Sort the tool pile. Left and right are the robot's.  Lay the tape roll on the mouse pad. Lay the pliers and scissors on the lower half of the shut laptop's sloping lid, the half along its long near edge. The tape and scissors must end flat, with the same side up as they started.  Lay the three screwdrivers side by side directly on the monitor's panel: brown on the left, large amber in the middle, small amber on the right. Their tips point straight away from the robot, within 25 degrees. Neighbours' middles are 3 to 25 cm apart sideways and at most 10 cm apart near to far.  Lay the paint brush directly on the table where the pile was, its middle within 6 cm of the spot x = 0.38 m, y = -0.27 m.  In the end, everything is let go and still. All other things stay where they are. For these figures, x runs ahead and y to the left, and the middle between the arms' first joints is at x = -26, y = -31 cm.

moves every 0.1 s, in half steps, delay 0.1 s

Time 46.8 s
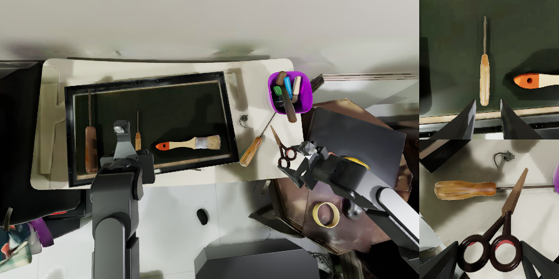C578 R572649265451579538560499580070e657606198 L471635265496589546600500508029e472590164

R500500496 L492484501
R502502496 L492488499
R502502496 L492490499
L492490501
L492490499
L492490499
L492490499
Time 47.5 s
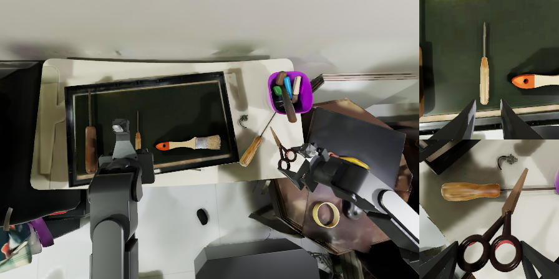C578 R572648264450578537560500580070e657607197 L471633265496588547600500507029e472589164

L490490499
L492490499
L490490499
L492490501
L492490501
L492490501
L492490501
L492490501
L492494499
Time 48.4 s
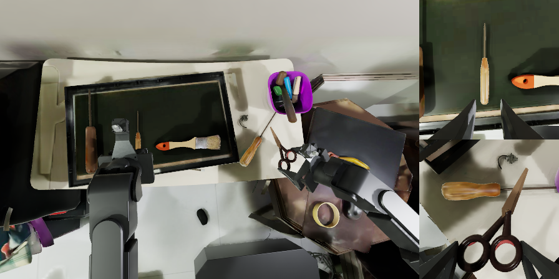C578 R572648263450578537560500580070e657607197 L471632265496588547600500507029e472589164

L494498498
L496500498
hold
hold
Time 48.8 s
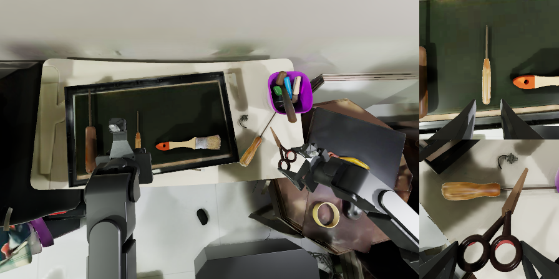C578 R572648263450578537560500580070e658607197 L470632265496588547600500508029e472588163

hold
R522498500500496498500
R546496500502494498500
R590492503502490496500
R616490502502488494500
R634488503503486490500
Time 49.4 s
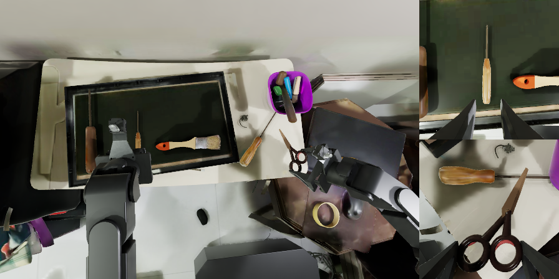C578 R583648262449579534555499584070e667605195 L470631265496588547600500508029e472588163

R637486499503484492500
R637492499505484492500e583474469 L512500501502492500500
R638492502505484492500e575472468 L526500504502482500500
R639502500505488492500 L561496509506474500509
